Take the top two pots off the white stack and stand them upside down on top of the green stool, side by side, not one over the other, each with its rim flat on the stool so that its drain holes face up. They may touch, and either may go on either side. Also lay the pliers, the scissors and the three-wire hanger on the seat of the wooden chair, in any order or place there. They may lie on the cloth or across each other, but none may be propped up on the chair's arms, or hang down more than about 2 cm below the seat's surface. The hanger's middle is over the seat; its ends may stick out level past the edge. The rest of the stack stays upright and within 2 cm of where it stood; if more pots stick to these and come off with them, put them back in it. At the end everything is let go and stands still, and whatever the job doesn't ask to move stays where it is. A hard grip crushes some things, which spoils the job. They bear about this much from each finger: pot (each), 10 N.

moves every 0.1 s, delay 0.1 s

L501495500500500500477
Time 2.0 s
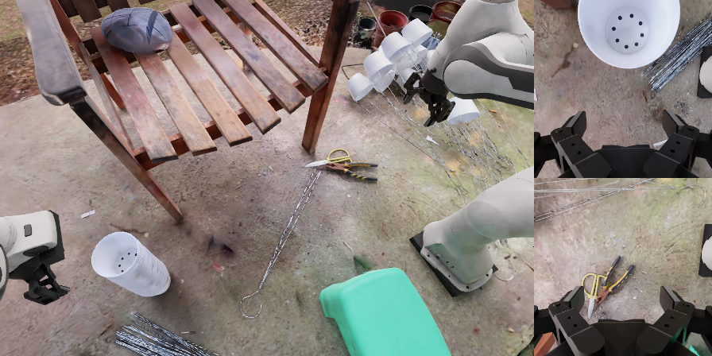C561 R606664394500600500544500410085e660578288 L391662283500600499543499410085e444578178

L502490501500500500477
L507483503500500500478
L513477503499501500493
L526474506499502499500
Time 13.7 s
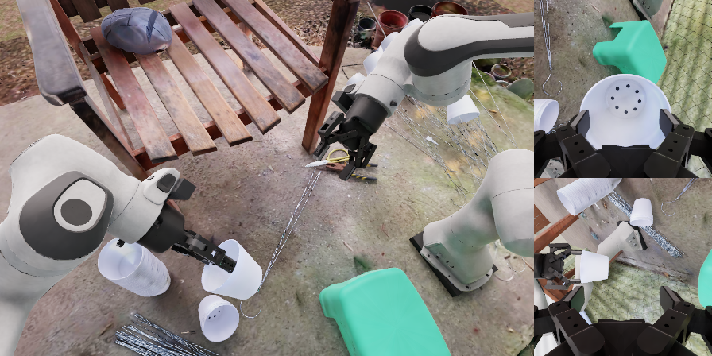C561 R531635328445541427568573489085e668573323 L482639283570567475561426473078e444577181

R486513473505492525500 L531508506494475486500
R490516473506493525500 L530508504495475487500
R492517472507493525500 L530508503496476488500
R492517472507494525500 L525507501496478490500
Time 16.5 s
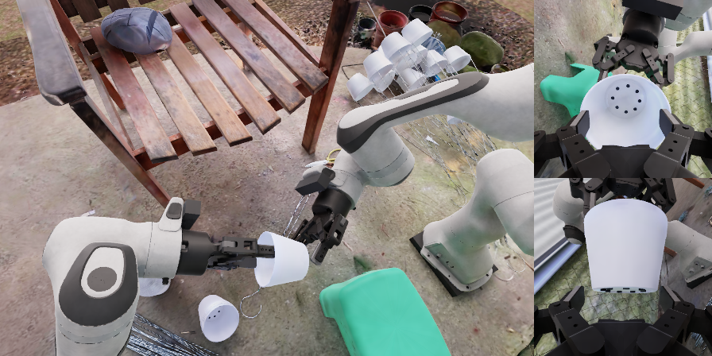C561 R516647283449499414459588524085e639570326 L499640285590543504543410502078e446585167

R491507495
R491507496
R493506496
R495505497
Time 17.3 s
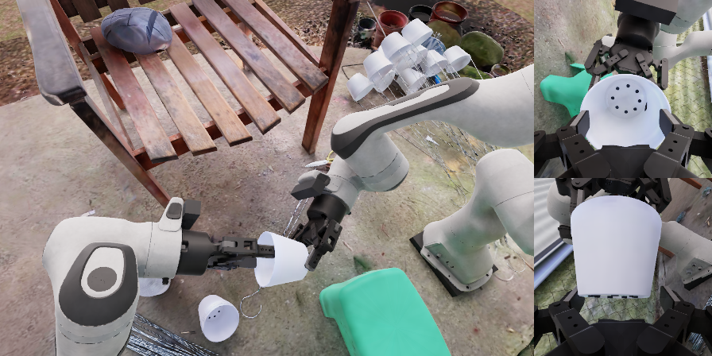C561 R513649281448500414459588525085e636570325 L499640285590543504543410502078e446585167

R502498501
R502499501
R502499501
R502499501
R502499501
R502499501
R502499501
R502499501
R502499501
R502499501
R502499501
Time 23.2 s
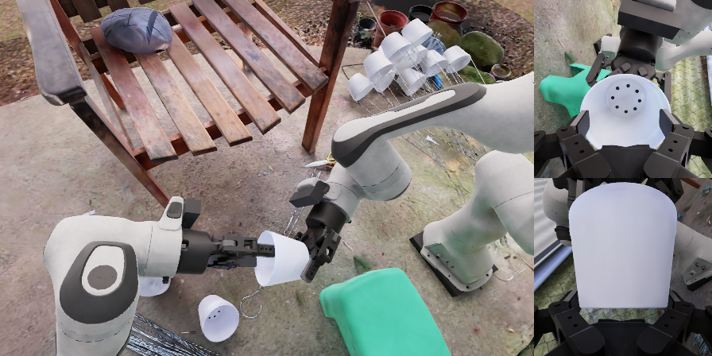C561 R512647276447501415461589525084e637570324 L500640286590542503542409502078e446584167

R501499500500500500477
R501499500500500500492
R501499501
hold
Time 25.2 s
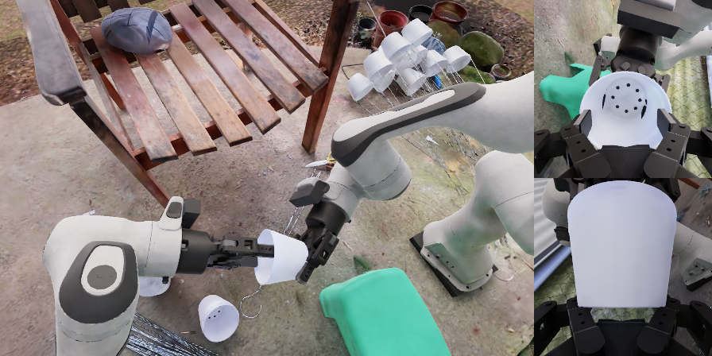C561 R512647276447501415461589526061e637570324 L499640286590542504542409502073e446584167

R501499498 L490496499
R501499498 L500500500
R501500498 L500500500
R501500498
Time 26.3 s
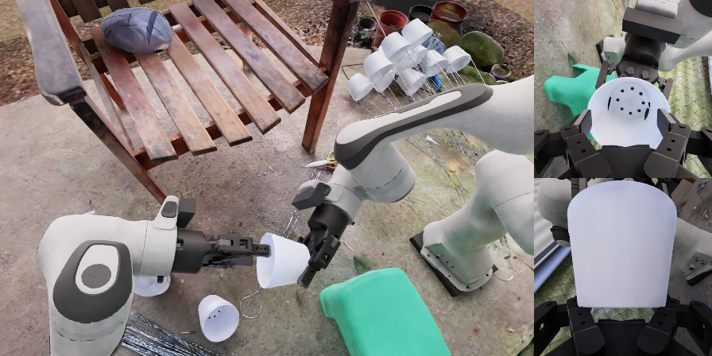C561 R513648274447504416468591525061e639570324 L497640286590544504544410502073e446584167

R539510482502500474500 L486495502503503508489
R542510481502499473500 L489496502504503509500
R544510481502499472500 L492498503504503510500
R543510482502499472500 L494500503505503511500
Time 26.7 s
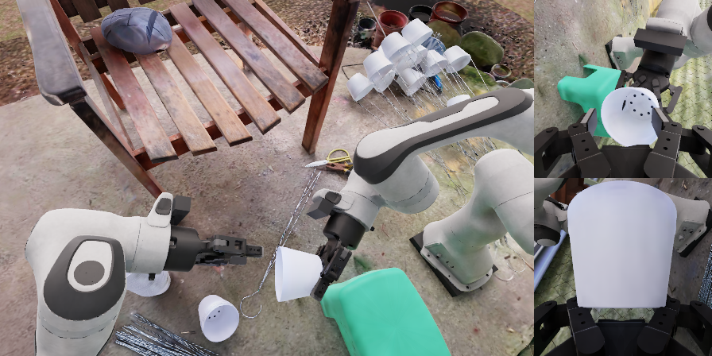C561 R523650268450520416495597526061e650570325 L493641287586551502551414498062e447584168

R542511483502500472500 L495502504505503512500
R541512483502500472500 L495504505505503512500
R541513482502500472500 L495505507506503513500
R541513482502500471500 L494505508506502513500
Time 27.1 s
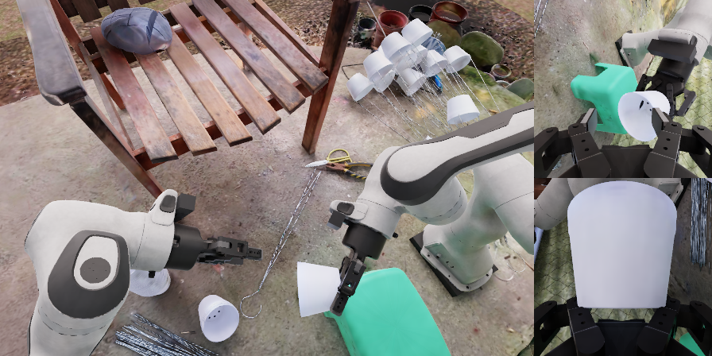C561 R534653262458534416522594526061e660571326 L492643286581559500559420492062e448584168

R541513483502500471500 L494505509506502513500
R540512483502500472500 L494504509506502513500
R540512484502500472500 L494504509506502513500
R540512483502500472500 L494504509506502513500
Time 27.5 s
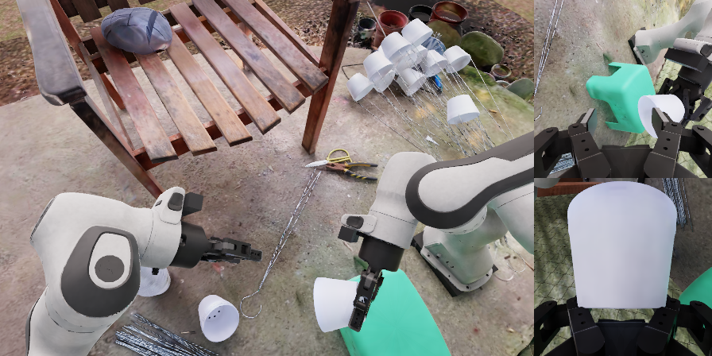C561 R545656256470545416548584527061e665573326 L491646287574568500567427487062e450585168

R540512483502500472500 L494504509506502513500
R541512482502500471500 L494504509507502513500
R541512482502500471500 L494503509507502512500
R541511482502499471500 L494503509507502512500
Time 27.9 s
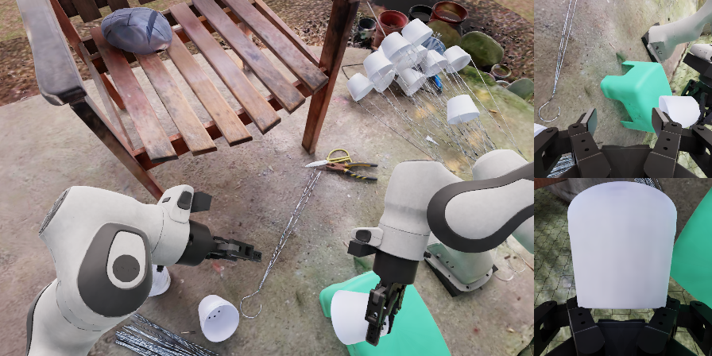C561 R556659250484552416570566527061e669573326 L490648288566575501574435481062e451585169

R541511482502499472500 L494503509507502513500
R541511483502499472500 L494503509507502513500
R541511483503500472500 L494502509507501513500
R541511483503499471500 L494502509507501513500
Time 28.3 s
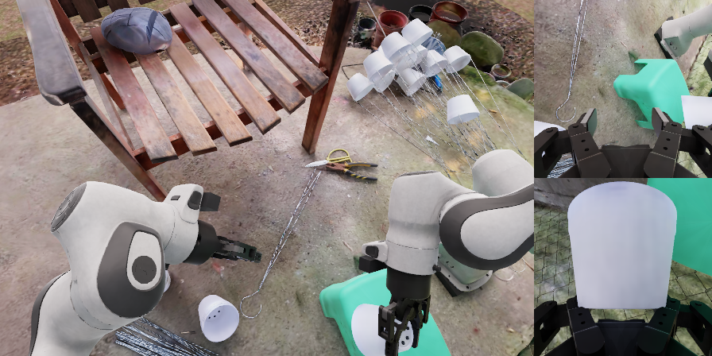C561 R567662244499555416585544528061e669574326 L489651289558582502579444475062e452585169

R540512483503499471500 L493502509507501513500
R539513483503499472500 L493501508508502513500
R534518485503499474500 L493501508508502513500
R530522486504499476500 L493501508508502513500
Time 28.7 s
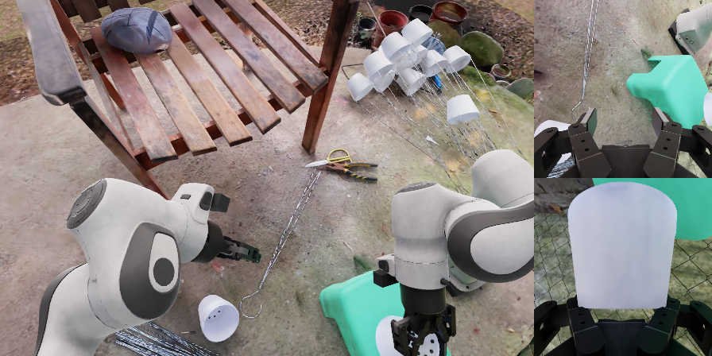C561 R578663239513553416594520528061e669573326 L488654290549587503584454470062e454586169

R520520491503499483500 L494498507507500510500
R514522492503499487500 L494497507507500510500
R510522493502499489500 L493497507507500510500
R509520493501499490500 L493496507507499509500
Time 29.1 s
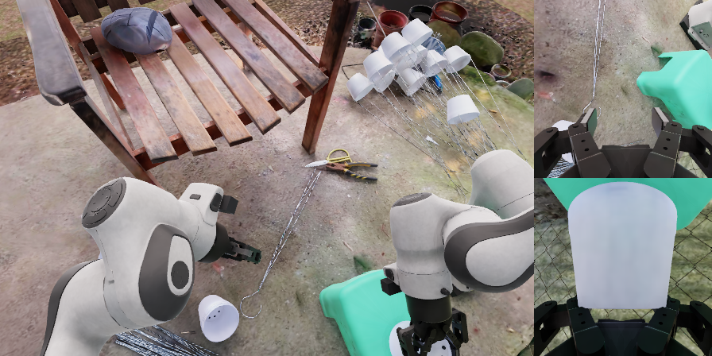C561 R583668238520553418596508528061e666573325 L488655291543590504586461467062e455586169

R506520493500499492500 L494496507507499508500
R504518493500500494500 L494495506506499507500
R502516493499500495500 L494494506506499506500
R501515493499500497500 L494494506506499506500
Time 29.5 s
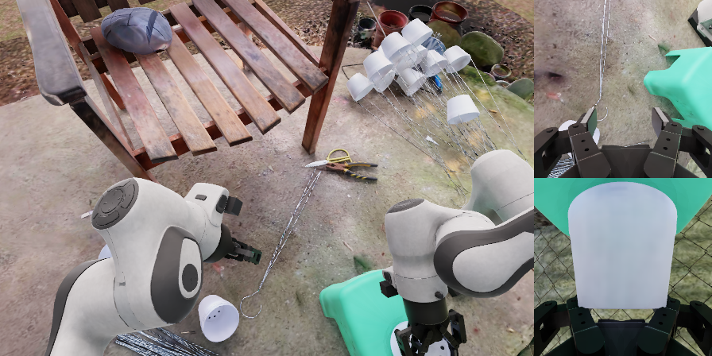C561 R585673237524553419596502529061e662572324 L487657291538592505587466465062e456587169

R501512494 L494493506506498505500
R500512494 L495493506506498505500
R500513494 L495493506506498505500
R499512495 L495493505505498505500
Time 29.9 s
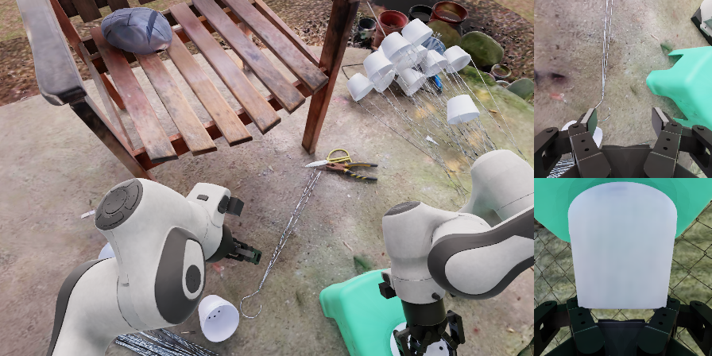C561 R585674237525552418596501529061e660571323 L487657292536593506588469464062e456587168

R499512495 L496494504504498504500
R499511495 L497496502503499503500
R499510495 L499498501
R499508495
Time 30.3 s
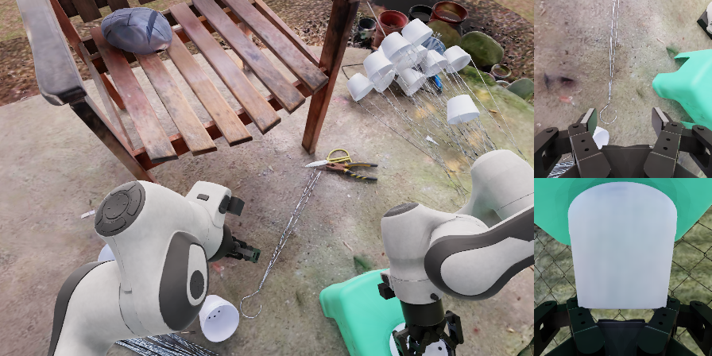C561 R585676237525552418596501530061e659571322 L486655293532594511589474463062e458589167

R499508495
R499507495
R499507495
R499507496
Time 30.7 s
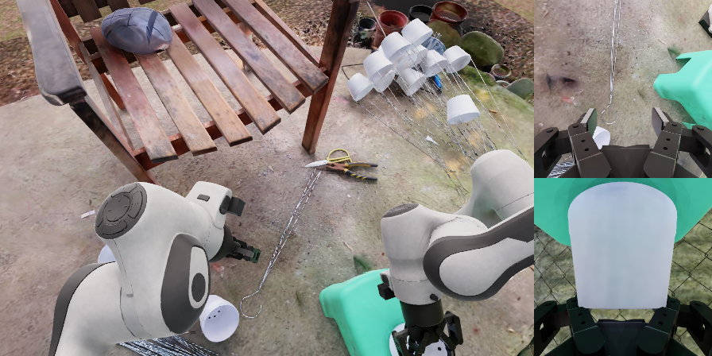C561 R585676237524552418596501529061e658571322 L486655293532594511589474463062e458590166

R499505497
R499502498
R498499499
R498499499
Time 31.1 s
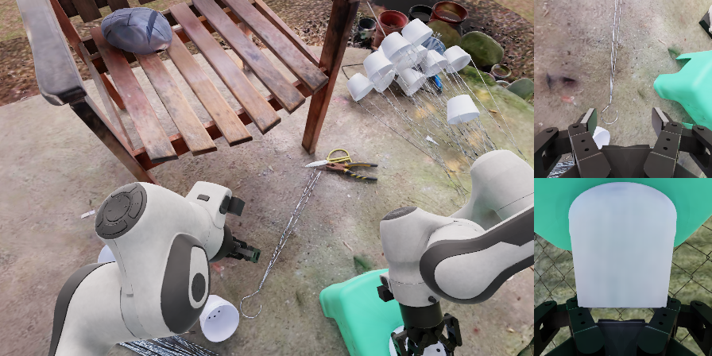C561 R585678236525552418596500529061e656570322 L486655293532594511589474464062e458590166

R498499499
R498499499
R498499499
R498499500
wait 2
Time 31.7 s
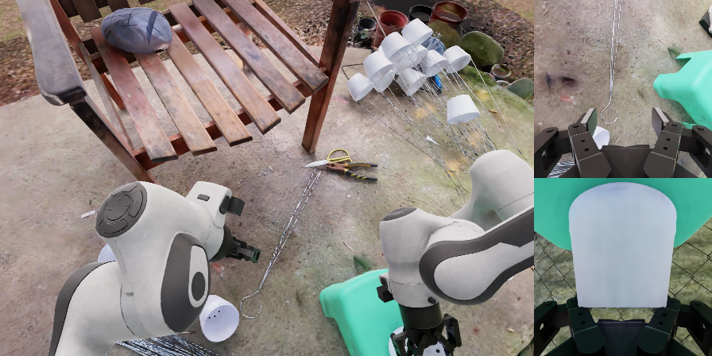C561 R585678236525552418596500529061e656570322 L486655293532594510589474464062e458589166

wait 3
L502504497499500501500e499501498
L505517489498501506500e499502496
L509536478497502513500e498504492
L512556465496503521500e496507488
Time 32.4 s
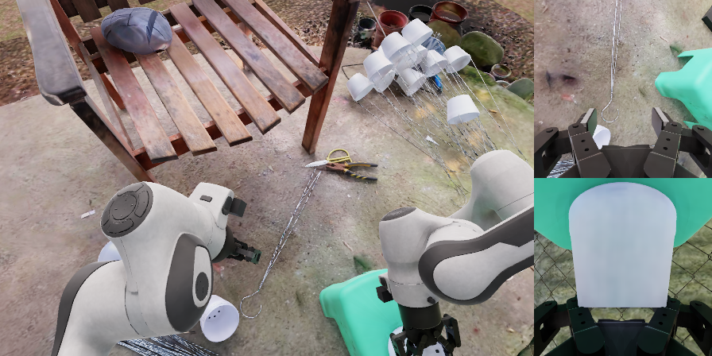C561 R585678236524552418596500529061e656570322 L486659291527596508590478463062e458590166

L511572454497504528500e493510483
L505580446500506533500e491513478
L495582444505508537500e488516475
L483578446510510538500e485518472
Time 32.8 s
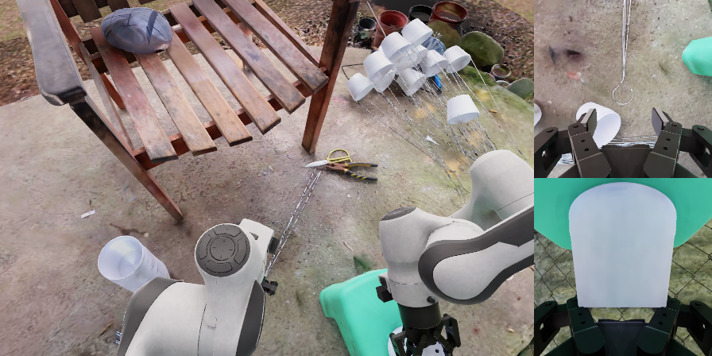C561 R584678236524552418596500529061e656570322 L490682276495600506590507457062e456592161

L474570451515513537500e481519471
L467560459518515534500e478519471
L465549468520516530500e476519473
L465538478520517525500e476517476
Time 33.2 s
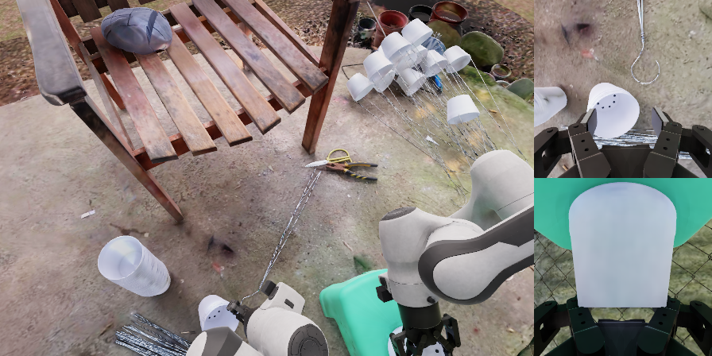C561 R584678236524552418596501529061e656570322 L484703261460588526571547448062e450597153

L467527487519516520500e477516480
L472518494516513515500e481513484
L477510500511508510500e487509489
L483503504507503505500e494506494
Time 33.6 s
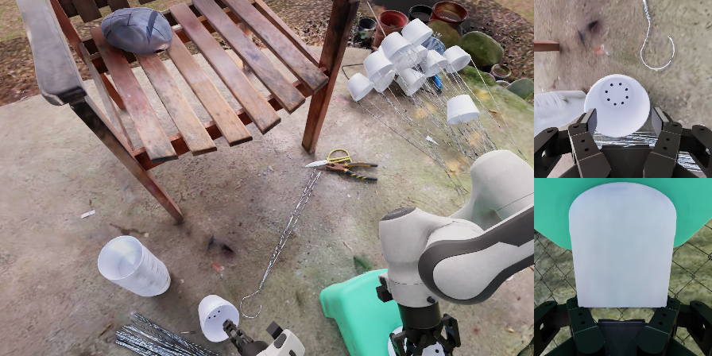C561 R584678236524552418596501529061e656570322 L478711255452574547551568447062e444601148

L487499507504500502500
L489498507502498501500
L490498507502497500500
L490498506502497500500
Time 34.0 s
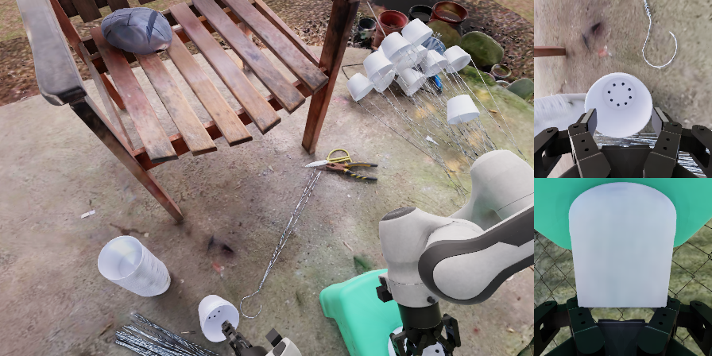C561 R585678236525552418596500529061e656570322 L478711255452572550549569447062e443602147

L490498506502497500500
L491498505502497500500
L494498505
L497497504
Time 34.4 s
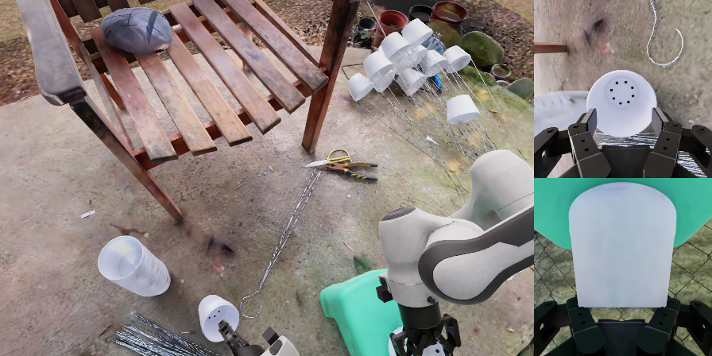C561 R585678236525552418596500529061e656570322 L475711256451572549550570449062e443602147

L500497503
L501497502
L501498502
L501498501
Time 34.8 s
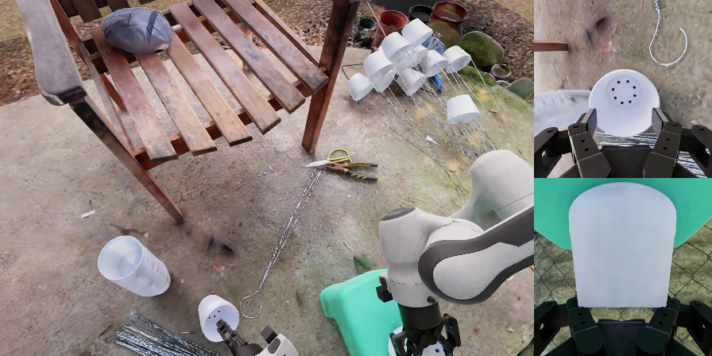C561 R585678236525552418596500529061e656570322 L475711256451572549551570449062e443602147

L501498501
hold
hold
hold
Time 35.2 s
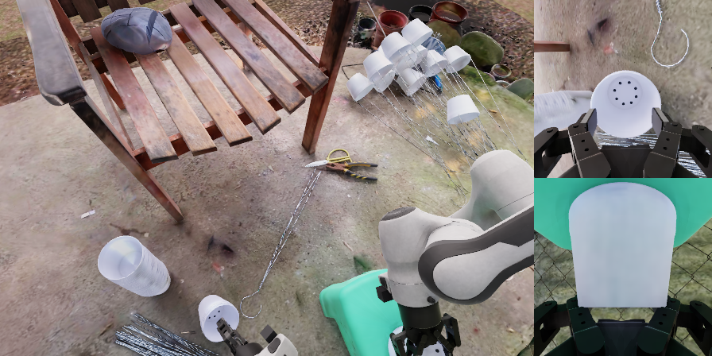C561 R585678236525552418596500529061e656570322 L475711257451571550551570450062e443602147

hold
hold
R501499500500500500519 L499503500
R501499500500500500519 L497506501
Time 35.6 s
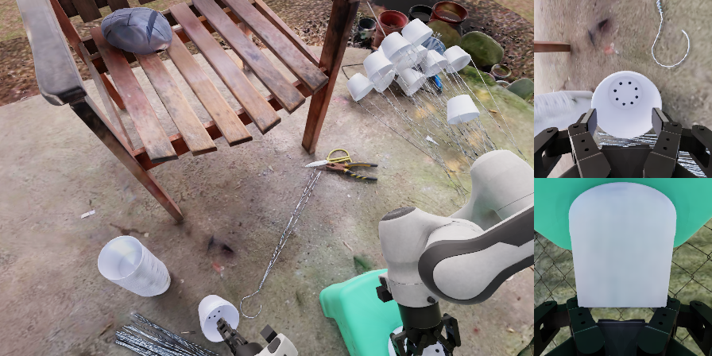C561 R585678236525552418596500529061e656570322 L475711257451571550551570450062e443602147

R500499500500500500519 L493512505498500500500
R500500500500500500506 L489518508
R500498501 L486522510497500499500
R499496503 L484525509496500499500
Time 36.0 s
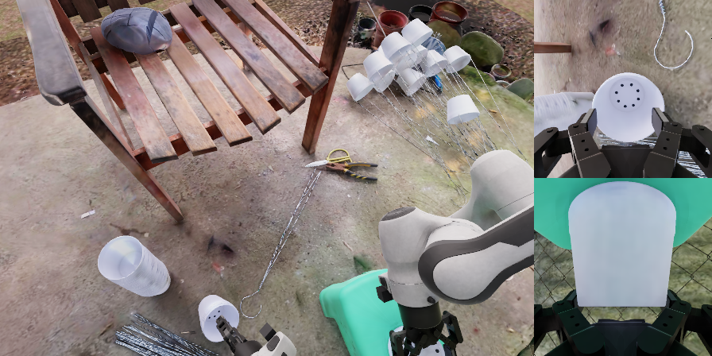C561 R585678236525552418596500529080e656570322 L473712260450570552550572451062e446603147

R498491506 L486525505495500498500
R497486508 L489523500494500498500e519494511
R496479510 L493520496494500497500e513495509
R496475510 L496517494494500497500
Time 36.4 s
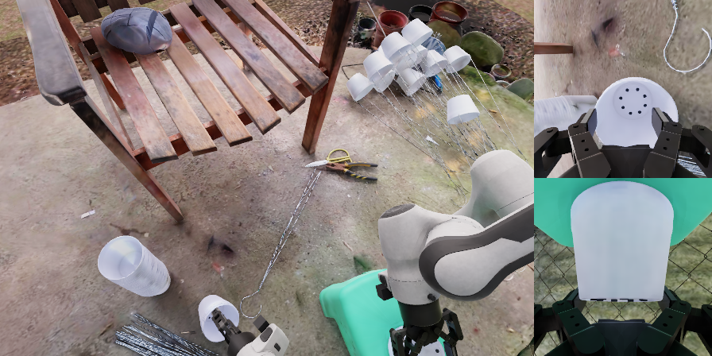C561 R585676237526552418595501531080e657571323 L470715263450569552549572452062e451603149

R496477508 L497514494495500497500
R497479506 L498512494495500497500
R498482504 L498511494495499497500
R498485503 L498511494495499497500
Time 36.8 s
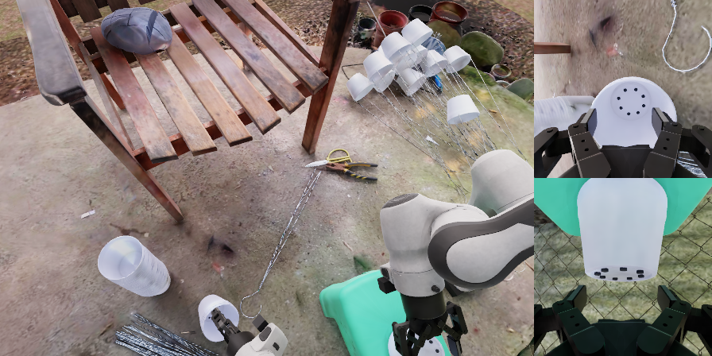C561 R584669240525551418595502530080e663572325 L470716263450570552550572451062e452603149

R497487503 L498511494495499497500e503499502
R497488502 L498510494495500498500e502500501
R496488502 L498507496497500499500
R496487502 L499503497
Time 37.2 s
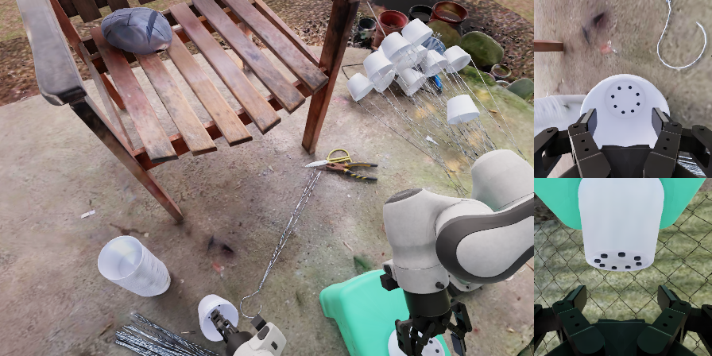C561 R584666241525551418595502530080e666573326 L469719262451572549551569449062e453604149

R496489502 L500501498
R497492501
R497495501
R497496500
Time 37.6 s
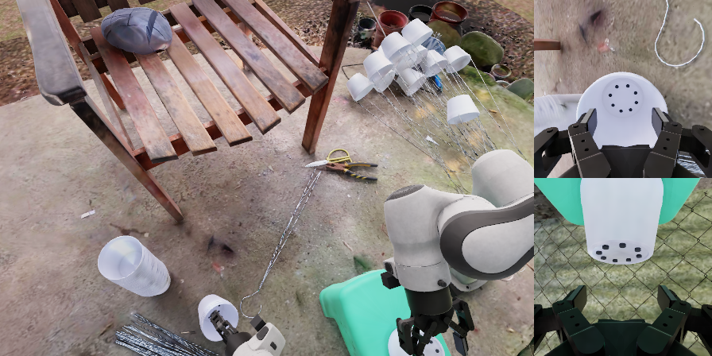C561 R584664241525551418595502530080e667573326 L469719262451573548551568448062e453603149

R497497500
R497497500
R498498500
R498498500
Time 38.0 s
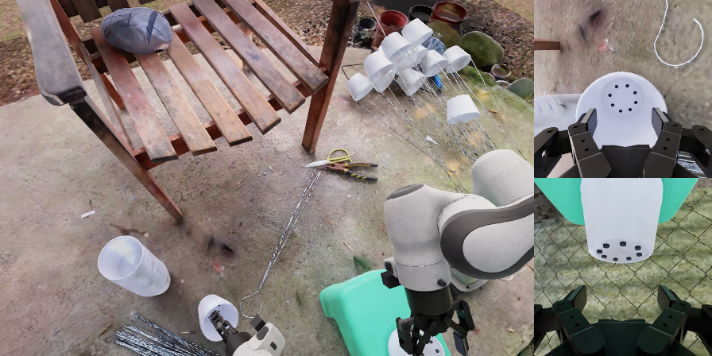C561 R584663241525551418596501530080e668573326 L469719262451573548551568448062e453603149

hold
hold
hold
hold
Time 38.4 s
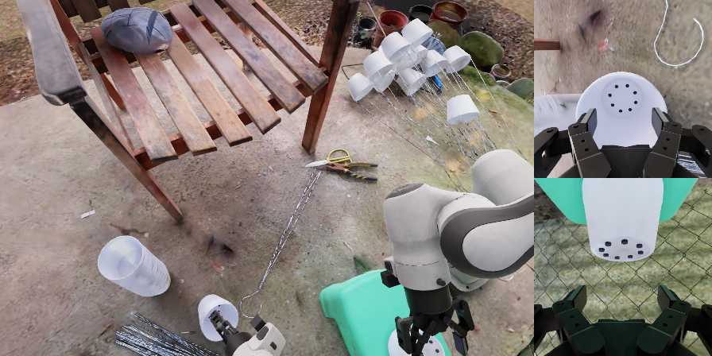C561 R583663241525551418596500529080e668573326 L469719261452573548551568448062e453603149

hold
hold
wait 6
L499499501500500500516
L499499501500500500516
